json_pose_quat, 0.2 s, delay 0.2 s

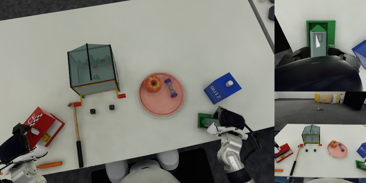R 218 -325 27, 7 15 -99, 95 -31 2, 38, tips -20 60 131, -21 104 125, -47 35 52. L 278 370 103, 31 -11 -94, 92 29 27, 75, tips 23 39 134, 24 122 133, 49 36 55. Camera 181 6 755, 30 -5 -95, -18 -98 0
{"right": {"position": [0.218, -0.325, 0.027], "rotation": [0.040, -0.808, -0.584, -0.071], "gripper": 0.038, "thumb": [-0.020, 0.060, 0.131], "index": [-0.021, 0.104, 0.125], "middle": [-0.047, 0.035, 0.052]}, "left": {"position": [0.278, 0.370, 0.103], "rotation": [0.160, 0.594, 0.787, 0.052], "gripper": 0.075, "thumb": [0.023, 0.039, 0.134], "index": [0.024, 0.122, 0.133], "middle": [0.049, 0.036, 0.055]}}

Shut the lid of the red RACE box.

{"right": {"position": [0.217, -0.324, 0.025], "rotation": [0.046, -0.807, -0.585, -0.070], "gripper": 0.042, "thumb": [-0.020, 0.061, 0.131], "index": [-0.021, 0.103, 0.125]}, "left": {"position": [0.248, 0.343, 0.080], "rotation": [0.241, 0.667, 0.705, 0.024], "gripper": 0.080, "index": [0.023, 0.121, 0.133]}}
